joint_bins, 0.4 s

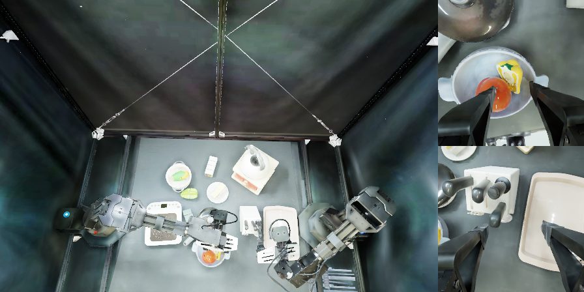R joints 41 -6 29 -36 87 132, -71 -202 154, 63 18 -76, 19 -98 -8, 63. L joints -11 29 -13 0 71 -95, -98 -14 83, -1 -6 -100, -11 -99 6, 39. Camera -196 5 1225, 43 -1 -90, 2 -100 2

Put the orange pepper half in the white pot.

128 128 128 128 128 128 255 128 129 130 128 125 128 153
